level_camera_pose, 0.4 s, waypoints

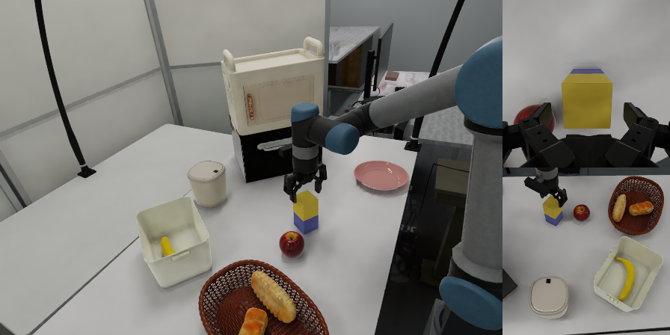R 114 622 797, 0 100 0, 89 0 45, 85. Camera 758, -5 53 85, 100 10 0
R528655449500600500589500545085

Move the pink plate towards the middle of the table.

R528655450500600500589500545085
